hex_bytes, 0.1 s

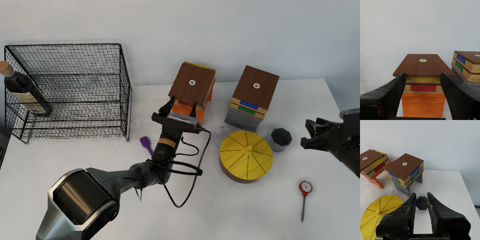R 337 545 305, -13 53 84, 99 -1 16, 21. L 11 626 420, 32 0 95, 95 0 -32, 60. Camera 792, 0 87 50, 100 0 0

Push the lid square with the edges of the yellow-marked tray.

800800800800800800CA88037FB81E800800800651
